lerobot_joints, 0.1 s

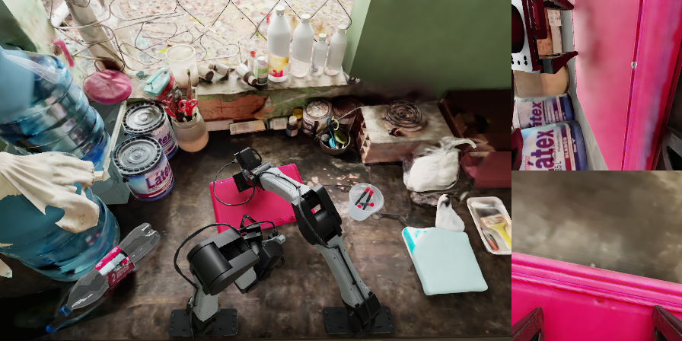R joints 35 141 113 -30 5 8, 500 103 33, 49 23 -84, 43 -90 0, 70. L joints -52 106 17 53 -61 57, 289 96 53, 93 22 -29, -28 -7 -96, 96. Camera -115 49 984, 57 2 -82, -1 -100 -3
{"right_j1.pos": 35.0, "right_j2.pos": 141.3, "right_j3.pos": 113.4, "right_j4.pos": -29.6, "right_j5.pos": 5.1, "right_j6.pos": 8.2, "right_grip.pos": 71, "left_j1.pos": -52.1, "left_j2.pos": 106.2, "left_j3.pos": 16.8, "left_j4.pos": 52.9, "left_j5.pos": -60.6, "left_j6.pos": 56.9, "left_grip.pos": 97}

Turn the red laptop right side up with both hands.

{"right_j1.pos": 35.3, "right_j2.pos": 142.4, "right_j3.pos": 111.6, "right_j4.pos": -30.9, "right_j5.pos": 4.3, "right_j6.pos": 8.1, "right_grip.pos": 71, "left_j1.pos": -49.1, "left_j2.pos": 105.0, "left_j3.pos": 18.6, "left_j4.pos": 51.9, "left_j5.pos": -58.4, "left_j6.pos": 59.3, "left_grip.pos": 98}
